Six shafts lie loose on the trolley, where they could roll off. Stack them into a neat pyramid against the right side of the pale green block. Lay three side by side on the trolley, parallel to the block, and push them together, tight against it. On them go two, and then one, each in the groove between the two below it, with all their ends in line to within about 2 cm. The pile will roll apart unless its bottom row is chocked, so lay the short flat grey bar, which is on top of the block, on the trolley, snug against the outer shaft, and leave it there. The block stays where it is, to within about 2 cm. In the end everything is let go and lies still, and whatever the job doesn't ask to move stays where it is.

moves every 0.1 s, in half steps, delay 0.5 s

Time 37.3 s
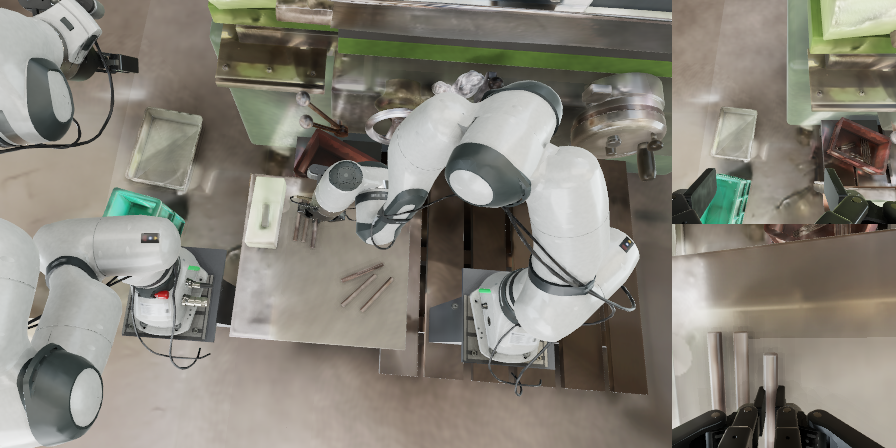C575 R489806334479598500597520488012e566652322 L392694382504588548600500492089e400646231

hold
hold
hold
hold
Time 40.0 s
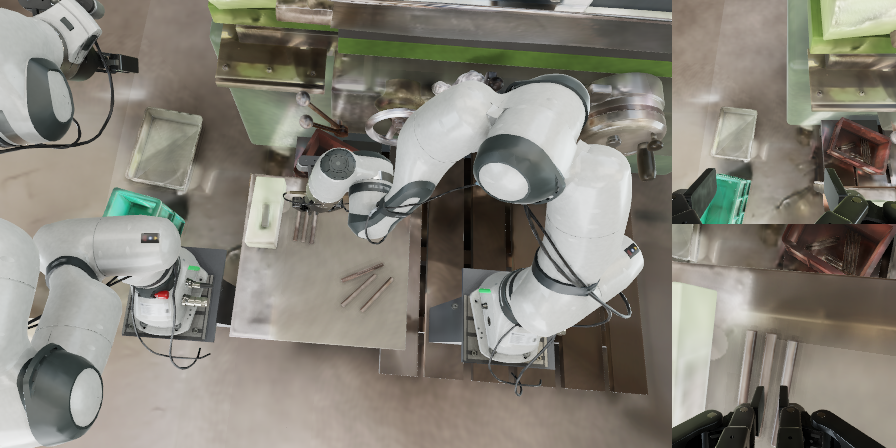C575 R487791336485599502598515514017e574644321 L392694382504588548600500492089e400646231

R433486495494408489500
R435498496493408492500
R439504499496406495500
R440508503497406497500
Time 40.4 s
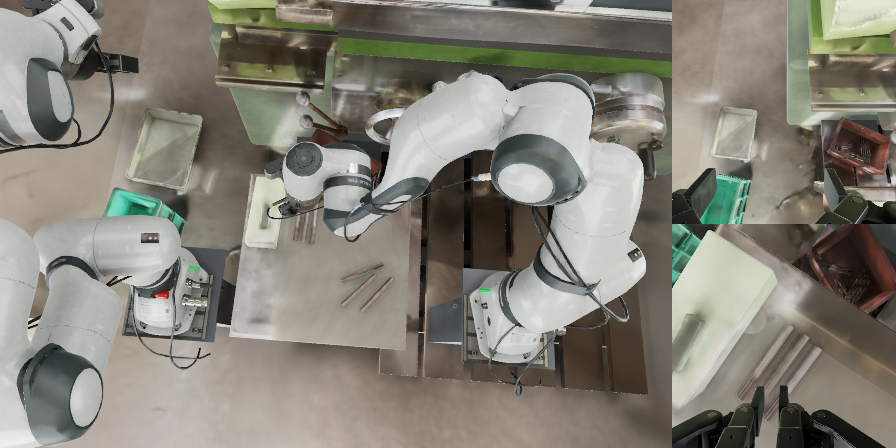C575 R480780334496600503582502557017e575643320 L392694382504588548600500492089e400646231

R441510505497406499500
R445510506497418499500
R452508508497430499500
R463508510499456498500
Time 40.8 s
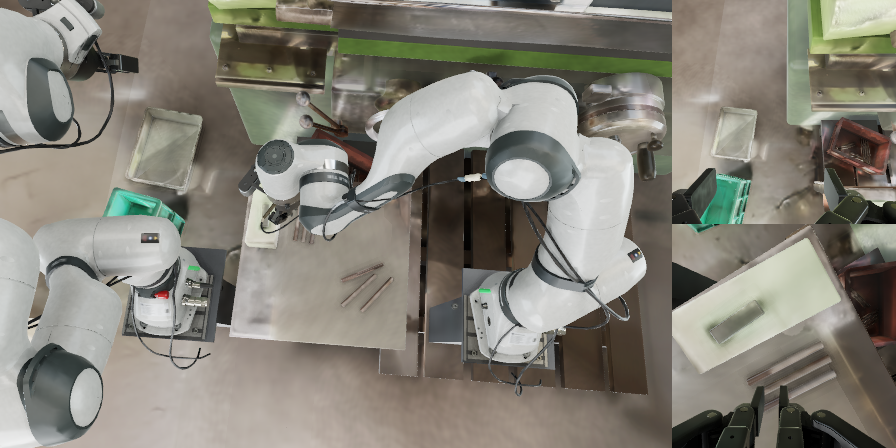C575 R473777332500600501548499588017e573646323 L392694382504588548600500492089e400646231

R475508513499474498500
R481508513500488500500
R485508513500494500500
R487506513
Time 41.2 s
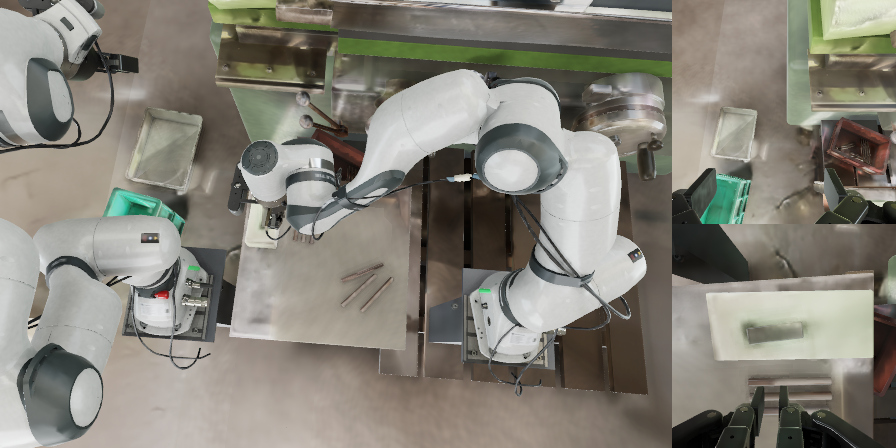C575 R467777331500600500506500600017e571651326 L392694382504588548600500492089e400646231

R487506513
R489506510
R491506505
R494504502
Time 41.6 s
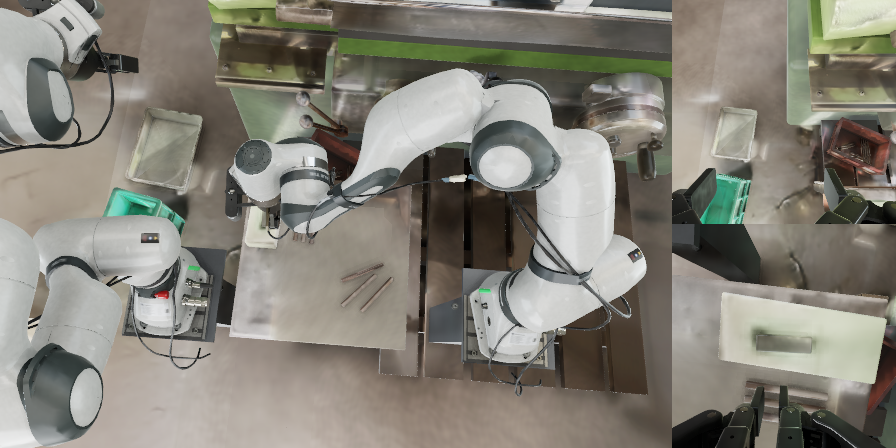C575 R465777331500600499497501600017e570653327 L392694382504588548600500492089e400646231

hold
hold
R502496499
R504496499
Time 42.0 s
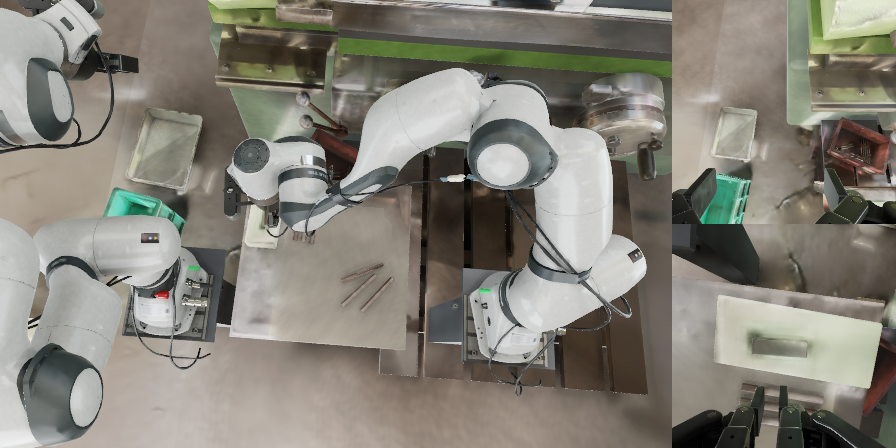C575 R464778332500600500496500600017e569655328 L392694382504588548600500492089e400646231

R504498501
R504498501
R504498501
R504498501
